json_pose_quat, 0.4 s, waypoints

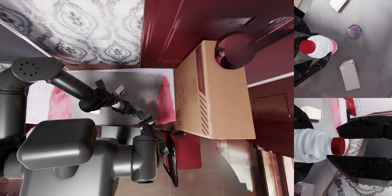R 266 -3 136, 38 89 -26, 92 -39 0, 60. L 259 -19 216, -2 0 -100, 52 -85 -1, 49. Camera 146 -196 1165, 16 -8 -98, 2 -100 8
{"right": {"position": [0.266, -0.003, 0.136], "rotation": [0.337, -0.660, -0.439, -0.509], "gripper": 0.060}, "left": {"position": [0.259, -0.019, 0.216], "rotation": [0.001, -0.962, -0.271, 0.010], "gripper": 0.049}}

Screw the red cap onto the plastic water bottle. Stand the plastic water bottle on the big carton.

{"right": {"position": [0.268, -0.009, 0.130], "rotation": [0.328, -0.668, -0.428, -0.513], "gripper": 0.022}, "left": {"position": [0.259, -0.019, 0.228], "rotation": [0.001, -0.961, -0.278, 0.009], "gripper": 0.050}}
